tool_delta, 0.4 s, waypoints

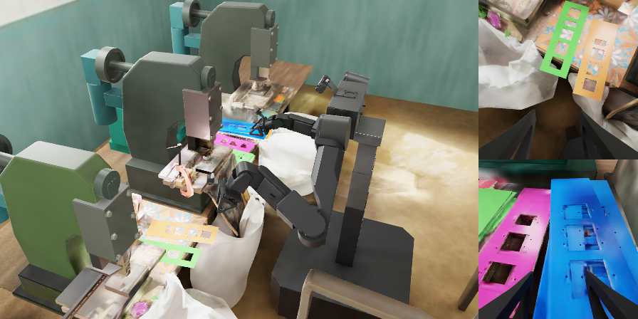R 73 1173 1994, -85 49 20, 24 1 97, 58. L -71 1003 1167, -53 85 -6, -10 1 100, 47. Camera 1246, 0 56 83, 100 0 0

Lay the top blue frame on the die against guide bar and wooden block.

R497498502500499499501 L500500500500500500501
